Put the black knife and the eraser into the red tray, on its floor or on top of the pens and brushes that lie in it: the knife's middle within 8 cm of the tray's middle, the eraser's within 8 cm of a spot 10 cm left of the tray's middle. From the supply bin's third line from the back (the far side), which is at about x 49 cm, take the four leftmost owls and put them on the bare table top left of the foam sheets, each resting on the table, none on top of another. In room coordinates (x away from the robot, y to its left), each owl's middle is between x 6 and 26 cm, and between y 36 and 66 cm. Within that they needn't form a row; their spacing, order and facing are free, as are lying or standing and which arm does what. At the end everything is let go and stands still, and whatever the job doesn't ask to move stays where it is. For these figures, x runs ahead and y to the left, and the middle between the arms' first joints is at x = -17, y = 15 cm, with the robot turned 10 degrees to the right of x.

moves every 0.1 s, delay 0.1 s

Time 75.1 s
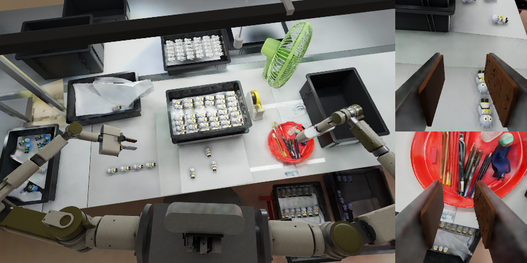C568 R635771350497600508593500537027 L419773344574567504514490401035

done
